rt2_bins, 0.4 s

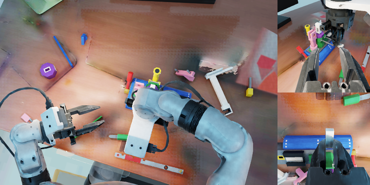R 231 24 82, -6 2 -100, 2 100 2, 12. L 199 131 156, 55 -82 -15, -82 -56 5, 32. Camera 97 3 961, 22 6 -97, 26 -96 0

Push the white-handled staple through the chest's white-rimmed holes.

0 134 129 128 129 128 128 255 128 128 128 128 128 128 157
